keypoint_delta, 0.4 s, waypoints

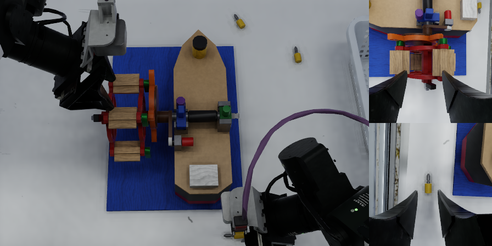R 108 802 125, -73 68 -7, -8 2 100, 30. L -111 665 321, 78 63 -5, 2 -10 -99, 49. Camera 860, 1 93 37, 100 -1 0

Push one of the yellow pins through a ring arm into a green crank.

R508506496506507506508507497 L500500500500499496500500505
